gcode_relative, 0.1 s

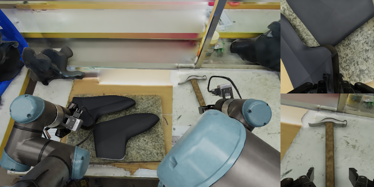R 419 -290 76, 51 8 -86, 19 -98 2, 71. L 350 260 83, 29 -13 -95, -87 38 -31, 22. Camera 10 8 859, 52 -1 -85, -1 -100 0

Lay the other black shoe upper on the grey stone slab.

T1 G91 G1 X0.0 Y0.0 Z0.0 A0.0 B0.0 C0.0 S69.9
T2 G91 G1 X-0.6 Y0.1 Z3.6 A0.0 B0.0 C0.0 S62.4
